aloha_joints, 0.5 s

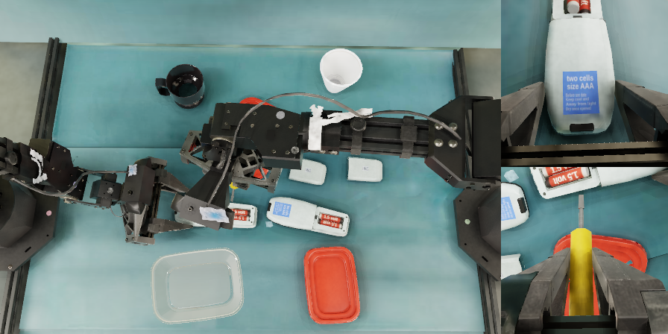R joints -7 34 -24 2 82 -79, 56 38 109, -4 -2 -100, 32 95 -3, 16. L joints 9 11 68 16 -44 -4, 15 126 16, -6 -81 -59, -100 7 1, 52. Camera -144 7 835, 29 1 -96, 2 -100 0
[0.161, 0.188, 1.193, 0.282, -0.760, -0.068, 0.78, -0.117, 0.585, -0.423, 0.035, 1.428, -1.370, 0.23]

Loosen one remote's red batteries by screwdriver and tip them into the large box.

[0.159, 0.191, 1.197, 0.284, -0.760, -0.068, 0.18, -0.120, 0.588, -0.451, 0.049, 1.436, -0.245, 0.00]
